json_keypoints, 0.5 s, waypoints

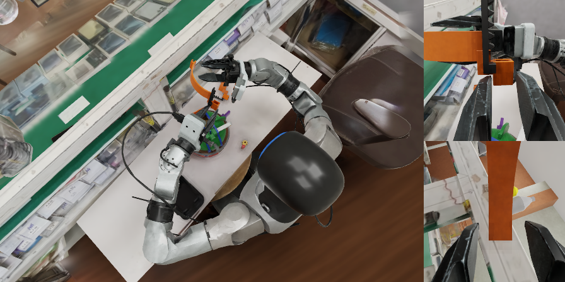R 355 -62 293, 51 82 26, 7 -35 94, 39. L 259 -4 289, 24 -97 -10, -97 -24 -2, 18. Camera 82 155 919, 18 -16 -97, -67 -74 0
{"right": {"points": [293.2, -160.1, 261.1, 352.8, -51.9, 265.2, 356.9, -72.4, 320.6]}, "left": {"points": [229.9, 112.1, 300.9, 240.0, -8.4, 288.9, 277.1, 0.7, 289.8]}}

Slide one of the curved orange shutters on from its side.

{"right": {"points": [265.5, -218.4, 228.8, 306.6, -101.7, 228.0, 332.3, -126.2, 277.3]}, "left": {"points": [251.1, 132.4, 360.0, 257.9, 29.8, 297.3, 277.7, 32.7, 297.8]}}
